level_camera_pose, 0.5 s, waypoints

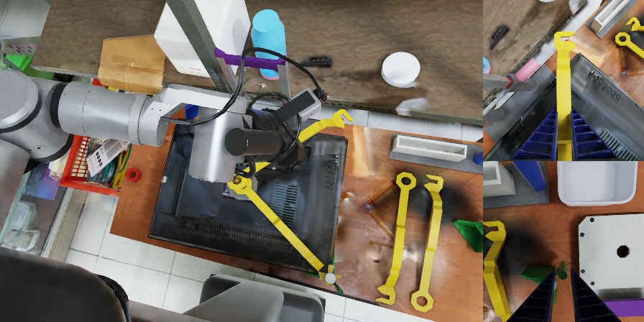R 406 784 54, 8 96 26, 96 0 -28, 24. L -14 671 219, 41 88 26, 52 1 -85, 18. Camera 854, -19 95 25, 98 20 0
R602696263508596526596500472024 L496668305541588526552501415018

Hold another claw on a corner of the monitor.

R602689264508596526596500472000 L496668305541588526553501415000
